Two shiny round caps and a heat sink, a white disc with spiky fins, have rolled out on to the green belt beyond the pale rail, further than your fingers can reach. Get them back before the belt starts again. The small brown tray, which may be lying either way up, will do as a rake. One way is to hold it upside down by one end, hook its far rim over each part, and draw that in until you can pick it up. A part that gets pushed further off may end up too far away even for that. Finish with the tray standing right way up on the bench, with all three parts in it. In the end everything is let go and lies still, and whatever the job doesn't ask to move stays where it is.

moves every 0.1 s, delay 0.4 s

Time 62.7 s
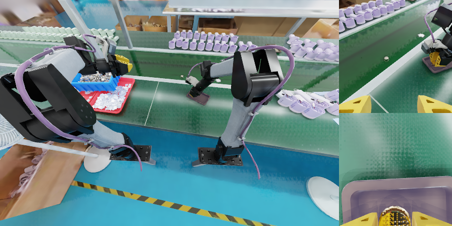C560 R535641371471592525562498579023 L450570364581525553555502416033

R501505507
R502505505
R502504502
R502498501
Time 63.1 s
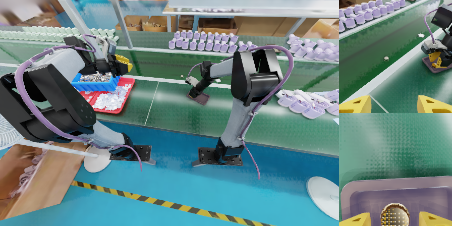C560 R535641372471592525562498579034 L450570364581525553555502416033

R502492500
R502481501
R502474500499502499500
R500468510499507499500
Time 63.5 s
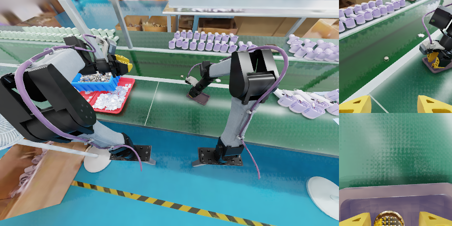C560 R535642373471592525562498579034 L450570364581525553555502416033

R498466517500513500500
R494472536502522501508
R492484548502530501508
R486498558503536503510
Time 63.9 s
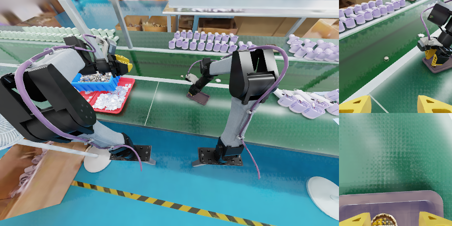C560 R534637377470591528562497578034 L450570364581525553555502416033

R485507562503541506506
R487509562506541507508
R489505563509539508505
R493505551509531506500
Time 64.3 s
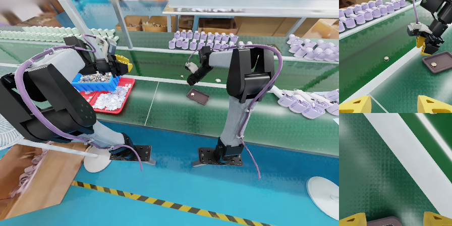C560 R529629396476588541581495559046 L450570364581525553555502416033

R496506541508523504500
R500506526505516502500
R502505518504510500500
R502502511503507499500
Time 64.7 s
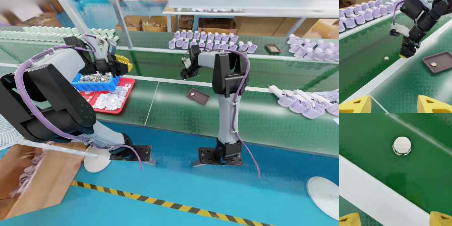C560 R524633412483585550594500534051 L450570364581525553555502416033

R502499509504505498500
R501497507504504498500
R501497507504504498500
R501498506503503498500
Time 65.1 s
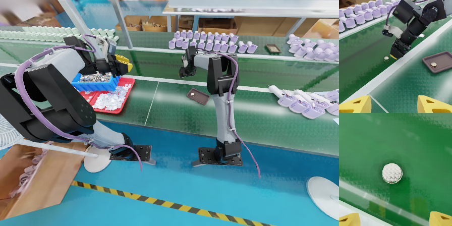C560 R523636417485584553597502524051 L450570364581525553555502416033

R501498506503503498500
R501498505503502498500
R500499504502502499500
R500500503
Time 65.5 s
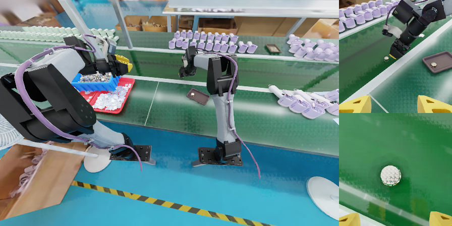C560 R523635417487583554598501522051 L450570364581525553555502416033

R501501501
hold
hold
hold
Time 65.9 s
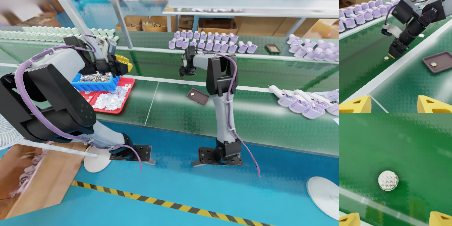C560 R523635419489582556598500520051 L450570364581525553555502416033

R499502503
R497505505
R493512512501499500500
R491519515
R489523515500498500500
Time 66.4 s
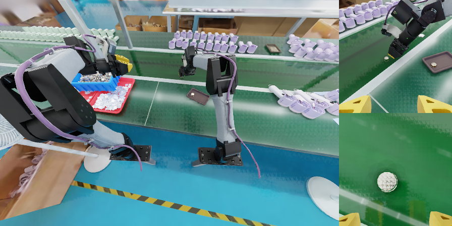C560 R523635419489582556598500520051 L450570364581525553555502416033

R489523512
R493519506
R496514503
R498511500
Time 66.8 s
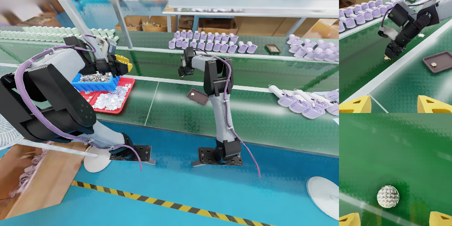C560 R521640425488581558598500521051 L450570364581525553555502416033

R498510500499499500500
R498508500
R498507500
R499507499
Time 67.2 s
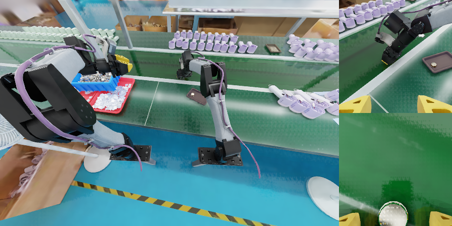C560 R520646426488582557598500521051 L450570364581525553555502416033

R499507498
R499507497
R499507497
R499507497
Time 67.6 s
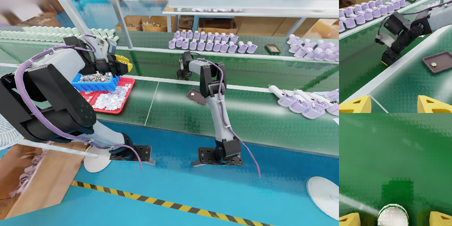C560 R520646427488581557598500521051 L450570364581525553555502416033

R499507497
R499507497
R499507497
R499507496
R499507496
R500507496
R500507496
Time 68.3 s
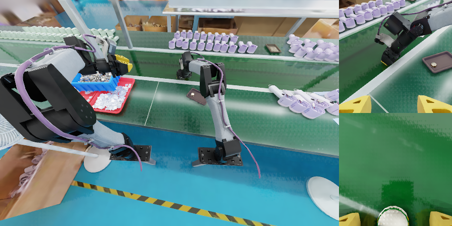C560 R520646427488581558598500521051 L450570364581525553555502416033

R500507496
R500506497
R500506496
R500506497
R500506497
R500506497
R500506497
R500506497497500499460
R500506497497500499460
R500506496497500499475
R501506494497500499485
R501506494496500499485
R501506494496500499485
R501506494496500499490
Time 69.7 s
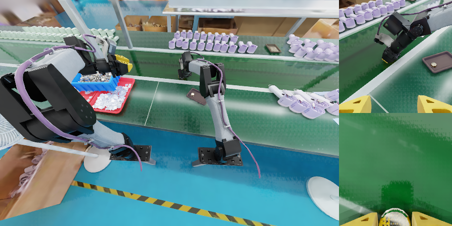C560 R519646428488580559598499521023 L450570364581525553555502416033

R501505495497500499490
R501495493497500499490
R502485492
R502470489
R503456485497500499490
R505441479497499499490
R507427478500498500490
R511420477504495500490
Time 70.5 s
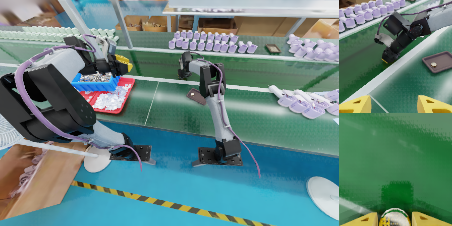C560 R519646428488580558598499521023 L450570364581525553555502416033

R513414480510492501490
R517418476513486501490
R522426473515482501490
R529434470517478501490
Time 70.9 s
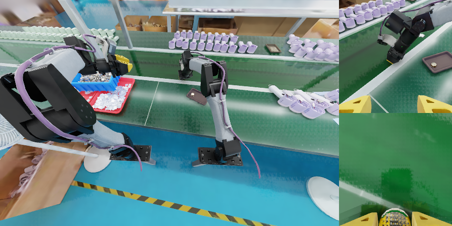C560 R521644417490588547597498523023 L450570364581525553555502416033

R532437470520475501490
R532439467522471501490
R530441465524469500490
R530446462525467500490
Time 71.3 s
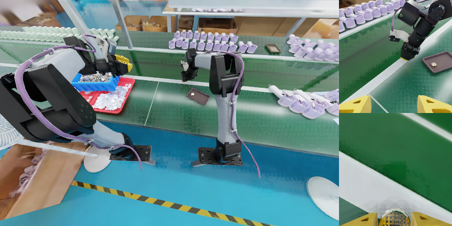C560 R528637400486591540593498537023 L450570364581525553555502416033

R530452460524465500490
R527462463522469500490
R525472466520472500490
R518481474516479501490
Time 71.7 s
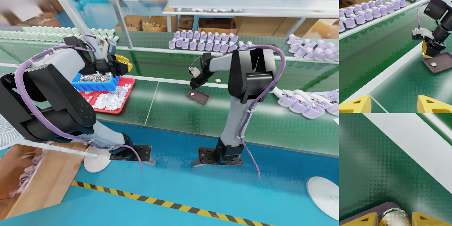C560 R540634380476590537581497559023 L450570364581525553555502416033

R514485482514485501490
R508482494513491502490
R505478501513495502490
R503471510514497502490
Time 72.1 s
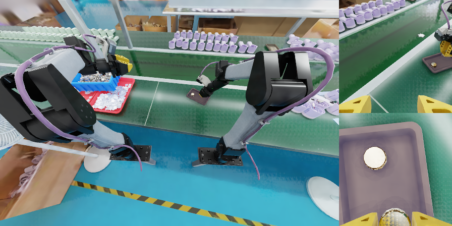C560 R550636363467589532564496577023 L450570364581525553555502416033

R502469514515498502490
R502468515515499502490
R502468515514500502490
R502468516514500502490
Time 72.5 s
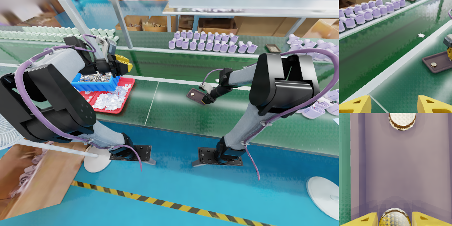C560 R552640357464589528559498581023 L450570364581525553555502416033

R502467516514500502490
R502470515513500501490
R501477511510500501490
R500486507506500500490
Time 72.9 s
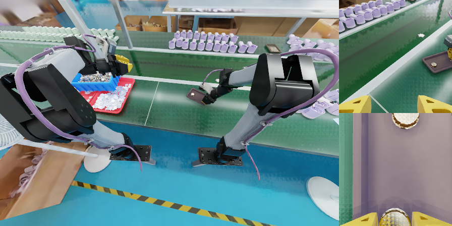C560 R552640357464589529558498581023 L450570364581525553555502416033

R500495502
hold
hold
hold
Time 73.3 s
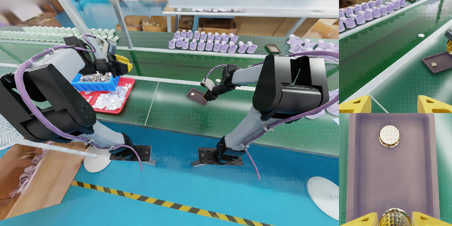C560 R553632361463584539559489580023 L450570364581525553555502416033

hold
hold
hold
hold
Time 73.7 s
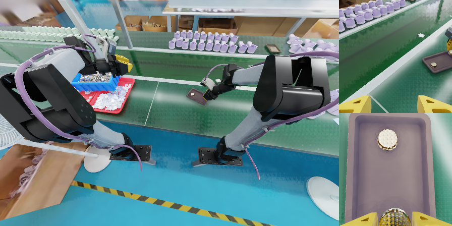C560 R552633361462585538559490580023 L450570364581525553555502416033

hold
R501504500499500500490
R501508500497500500490
R501517500495500501490
R501526500492500501490
R501531500491500502490
R501530501491500501490
R502520504494500501490
R502512506497500501490
R502507508
R502505508
R502505508499500500514
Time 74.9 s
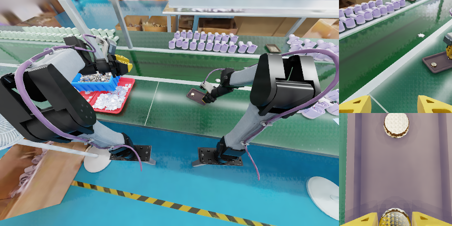C560 R552640359461587531559497581023 L450570364581525553555502416033

R502505507499500500512
R502506507499500500510
R501505505
R501503502
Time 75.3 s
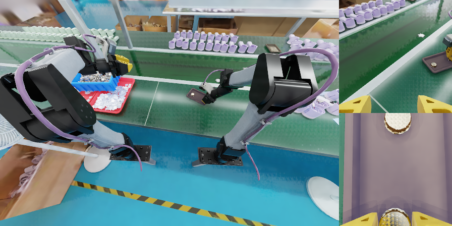C560 R552641359461587531559498581024 L450570364581525553555502416033

hold
R500495501
R500490500
R501480501499501500500
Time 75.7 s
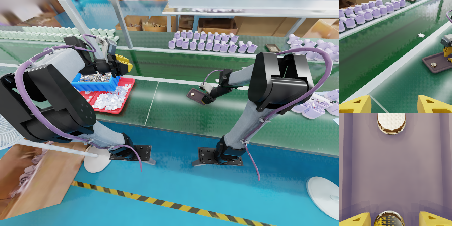C560 R553642360461587530559498581034 L450570364581525553555502416033

R502472499
R509466508496509499500
R517463514494516499500
R530469528492529498512
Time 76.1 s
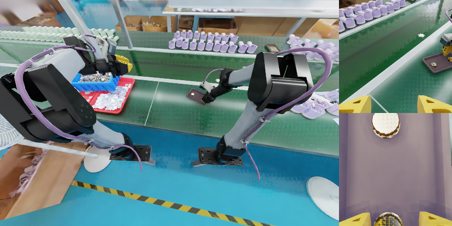C560 R553640363462587532559497581034 L450570364581525553555502416033

R542479537489539497512
R552495542487548498515
R557508542485553499509
R561511539487558501513
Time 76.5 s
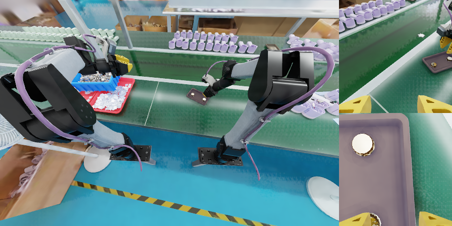C560 R557629372465586537567495574040 L450570364581525553555502416033

R564508539490561501509
R561508535493557501512
R557511530494553501508
R543519517494541501505
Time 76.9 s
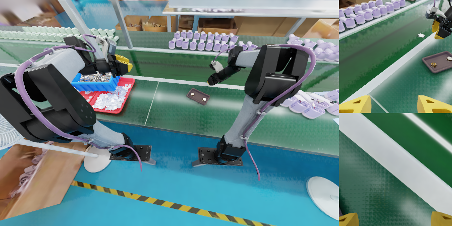C560 R572627391484589543592498538058 L450570364581525553555502416033

R531523508493532500500
R518523498493521500500
R511518497494513499500
R508511494495509498500
